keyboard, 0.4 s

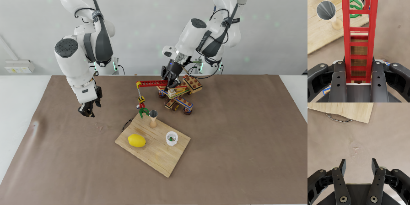R -261 678 450, 0 100 0, -34 0 -94, 56. L 61 699 609, -35 92 -19, -48 0 88, 32. Camera 897, 0 81 59, 100 -1 0

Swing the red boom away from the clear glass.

L> a3 w6 e5 x32
